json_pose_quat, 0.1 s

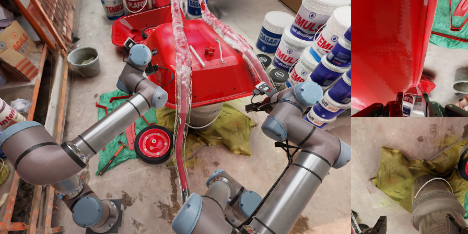R 375 -413 609, 47 3 -88, -3 100 2, 87. L 693 112 676, 79 7 -61, -24 95 -21, 32. Camera -102 -20 1275, 56 -2 -83, -3 -100 0
{"right": {"position": [0.375, -0.413, 0.609], "rotation": [0.242, -0.012, 0.970, 0.013], "gripper": 0.087}, "left": {"position": [0.693, 0.112, 0.676], "rotation": [0.440, -0.157, 0.883, -0.039], "gripper": 0.032}}

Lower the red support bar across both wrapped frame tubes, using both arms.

{"left": {"position": [0.698, 0.189, 0.582], "rotation": [0.427, -0.156, 0.890, -0.024]}}
